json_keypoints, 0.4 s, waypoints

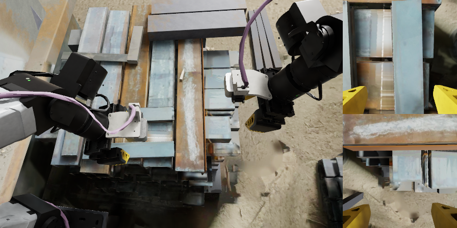R 279 -124 99, -6 41 -91, 100 9 -2, 61. L 197 148 56, 3 -41 -91, -99 -11 2, 67. Camera 52 -2 554, 41 9 -91, 11 -99 -5
{"right": {"points": [285.1, -172.9, 208.9, 238.2, -127.8, 100.2, 318.8, -120.4, 98.7]}, "left": {"points": [193.8, 197.6, 165.1, 154.0, 143.6, 56.5, 240.5, 153.4, 54.8]}}

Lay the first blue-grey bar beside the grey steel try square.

{"right": {"points": [285.1, -172.9, 208.9, 237.6, -128.0, 100.3, 319.3, -120.5, 98.6]}, "left": {"points": [260.7, 209.7, 186.1, 213.7, 154.4, 77.2, 317.0, 166.8, 76.0]}}
